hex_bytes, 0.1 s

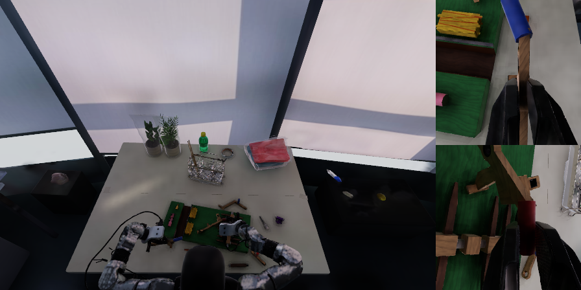R 75 975 424, -47 62 63, 1 -71 71, 13. L -204 989 326, 71 71 -1, -2 1 -100, 8. Camera 1073, 2 73 69, 100 -3 0

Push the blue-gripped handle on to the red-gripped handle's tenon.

800800800800800800FFF87A7818168248047D7FFF
